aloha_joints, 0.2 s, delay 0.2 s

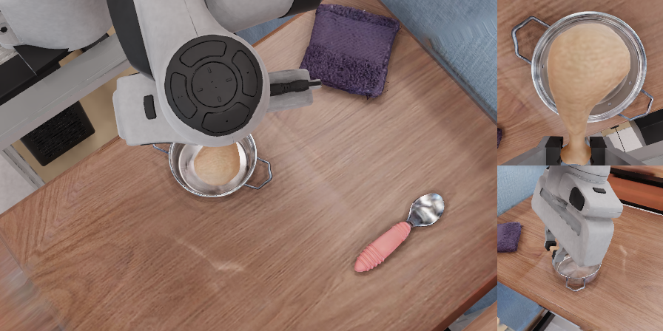R joints 4 3 2 -169 28 151 56, 250 38 70, -31 20 -93, -52 -85 -1, 21. Camera 515 -141 780, -25 22 -94, 65 76 0
[0.067, 0.045, 0.037, -2.942, 0.488, 2.642, 0.970, 0.26]

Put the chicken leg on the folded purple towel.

[0.062, -0.041, 0.032, -2.975, 0.432, 2.611, 1.033, 0.00]
